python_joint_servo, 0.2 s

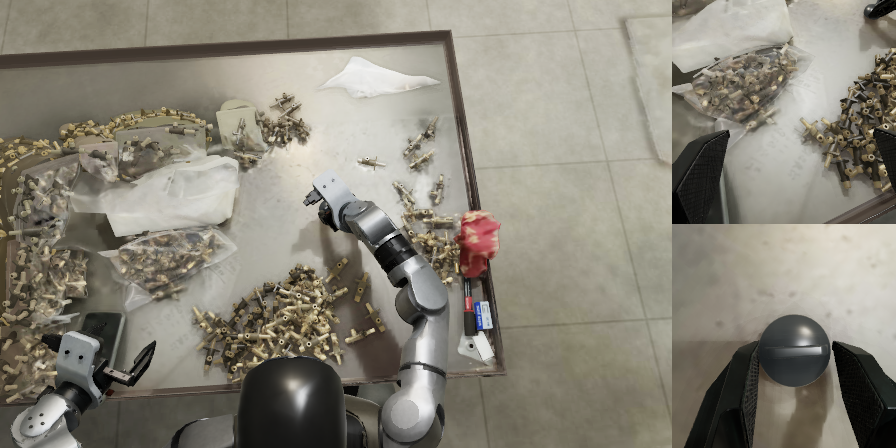R joints -79 -28 53 42 63 54 7, 412 -48 19, 45 34 -82, 58 -82 -2, 39. L joints 37 64 100 -38 -59 85 -64, 161 272 206, 73 -33 -60, -39 -92 3, 82. Camera 61 -49 985, 31 -1 -95, -7 -100 -1
right.servo_j([-1.378, -0.487, 0.932, 0.729, 1.097, 0.950, 0.128])
right.gripper.move(0.039)
left.servo_j([0.638, 1.111, 1.753, -0.658, -1.026, 1.488, -1.113])
left.gripper.move(0.082)

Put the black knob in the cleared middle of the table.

right.servo_j([-1.372, -0.474, 0.952, 0.761, 1.072, 0.923, 0.146])
right.gripper.move(0.054)
